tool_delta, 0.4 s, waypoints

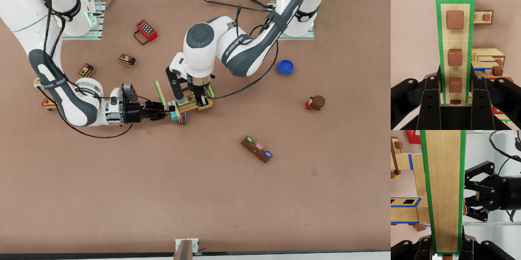R -70 874 367, 100 0 6, 0 -100 -3, 32. L 22 878 417, 1 100 -1, -34 1 94, 32. Camera 1050, 1 95 32, 100 -2 0

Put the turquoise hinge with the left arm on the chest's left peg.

R503500510500501499468 L506502500500503499468
